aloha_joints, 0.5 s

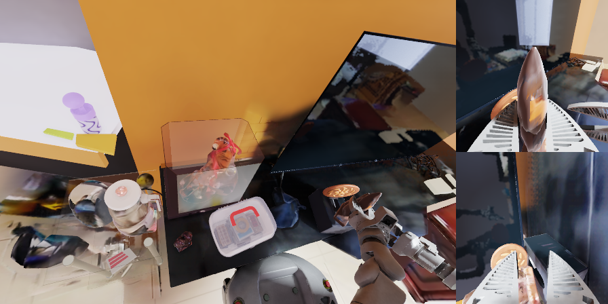R joints -82 -65 -37 -84 153 -1 42, 357 -376 149, 89 22 -41, -43 3 -90, 60. L joints 51 17 62 -100 -15 16 20, 403 -242 258, 67 -63 -38, -68 -73 1, 53. Camera 204 486 888, 59 -25 -77, -16 -97 19
[0.893, 0.290, 1.079, -1.747, -0.256, 0.280, 0.343, 0.44, -1.425, -1.130, -0.638, -1.466, 2.667, -0.024, 0.733, 0.50]

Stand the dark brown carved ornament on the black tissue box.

[0.882, 0.265, 1.095, -1.661, -0.237, 0.216, 0.332, 0.35, -1.425, -1.130, -0.638, -1.466, 2.667, -0.024, 0.733, 0.50]
